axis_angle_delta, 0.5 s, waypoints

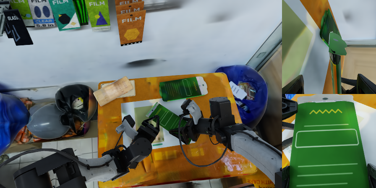R 268 -138 74, 25 75 -61, 76 -54 -36, 89. L 273 -43 79, 81 -46 -37, 25 -30 92, 63. Camera 47 5 843, 41 0 -91, -1 -100 0

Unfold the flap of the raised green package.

right position: -0.1 0.0 0.1; rotation: 0.83 0.11 0.55 0.4; gripper: 8.7
left position: 0.7 -0.6 0.2; rotation: -0.73 -0.41 0.54 1.2; gripper: 6.2
